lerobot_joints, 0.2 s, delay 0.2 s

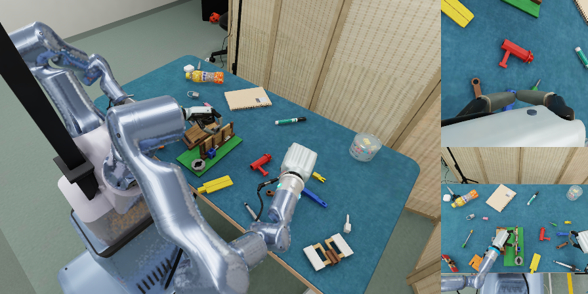R joints -14 -93 67 -82 -162 36 43, 377 -322 164, 29 49 -82, 89 18 43, 0, tips -6 84 129, -3 110 135, -12 86 85, -30 85 81, -49 91 78. L joints -41 -110 -18 -90 53 59 11, 376 -23 108, 0 -87 -49, 100 0 1, 30, tips -8 69 134, -6 122 142, 5 86 86, 23 87 81, 41 93 79. Camera -130 -521 780, 49 47 -73, 68 -73 0
{"right_j1.pos": -14.3, "right_j2.pos": -92.9, "right_j3.pos": 66.5, "right_j4.pos": -81.7, "right_j5.pos": -161.5, "right_j6.pos": 35.8, "right_j7.pos": 43.3, "right_grip.pos": 0, "right_thumb_x.pos": -5.7, "right_thumb_y.pos": 83.9, "right_thumb_z.pos": 128.8, "right_index_x.pos": -3.4, "right_index_y.pos": 110.4, "right_index_z.pos": 135.2, "right_middle_x.pos": -12.1, "right_middle_y.pos": 85.9, "right_middle_z.pos": 85.2, "right_ring_x.pos": -30.1, "right_ring_y.pos": 85.5, "right_ring_z.pos": 80.6, "right_little_x.pos": -49.2, "right_little_y.pos": 91.0, "right_little_z.pos": 77.9, "left_j1.pos": -40.8, "left_j2.pos": -109.8, "left_j3.pos": -17.7, "left_j4.pos": -90.1, "left_j5.pos": 53.3, "left_j6.pos": 59.4, "left_j7.pos": 11.4, "left_grip.pos": 30, "left_thumb_x.pos": -7.7, "left_thumb_y.pos": 68.8, "left_thumb_z.pos": 134.4, "left_index_x.pos": -6.2, "left_index_y.pos": 122.2, "left_index_z.pos": 141.9, "left_middle_x.pos": 4.7, "left_middle_y.pos": 86.0, "left_middle_z.pos": 85.6, "left_ring_x.pos": 22.6, "left_ring_y.pos": 87.0, "left_ring_z.pos": 81.1, "left_little_x.pos": 41.2, "left_little_y.pos": 93.4, "left_little_z.pos": 78.5}

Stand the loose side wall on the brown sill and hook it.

{"right_j1.pos": -14.3, "right_j2.pos": -92.9, "right_j3.pos": 66.5, "right_j4.pos": -81.7, "right_j5.pos": -161.5, "right_j6.pos": 35.8, "right_j7.pos": 43.3, "right_grip.pos": 0, "right_thumb_x.pos": -5.7, "right_thumb_y.pos": 83.7, "right_thumb_z.pos": 128.9, "right_index_x.pos": -3.4, "right_index_y.pos": 109.7, "right_index_z.pos": 134.8, "right_middle_x.pos": -12.1, "right_middle_y.pos": 85.9, "right_middle_z.pos": 85.2, "right_ring_x.pos": -30.1, "right_ring_y.pos": 85.5, "right_ring_z.pos": 80.6, "right_little_x.pos": -49.2, "right_little_y.pos": 91.0, "right_little_z.pos": 77.9, "left_j1.pos": -39.8, "left_j2.pos": -113.2, "left_j3.pos": -17.7, "left_j4.pos": -90.6, "left_j5.pos": 51.6, "left_j6.pos": 64.0, "left_j7.pos": 15.0, "left_grip.pos": 0, "left_thumb_x.pos": -7.6, "left_thumb_y.pos": 68.6, "left_thumb_z.pos": 134.5, "left_index_x.pos": -6.1, "left_index_y.pos": 121.6, "left_index_z.pos": 141.7, "left_middle_x.pos": 4.7, "left_middle_y.pos": 86.0, "left_middle_z.pos": 85.6, "left_ring_x.pos": 22.6, "left_ring_y.pos": 87.0, "left_ring_z.pos": 81.1, "left_little_x.pos": 41.2, "left_little_y.pos": 93.4, "left_little_z.pos": 78.5}
